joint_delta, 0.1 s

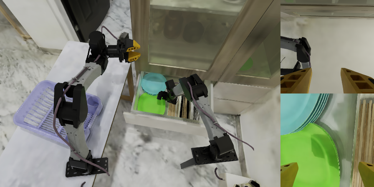R joints 13 171 97 1 -7 34, 458 -175 -293, 26 20 -95, -29 -92 -27, 89. L joints -16 120 94 30 80 -95, 440 19 291, -9 -100 0, 3 0 100, 42. Camera -87 43 860, 47 -2 -88, -9 -100 -2

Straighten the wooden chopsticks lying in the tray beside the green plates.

R503549540500493505501
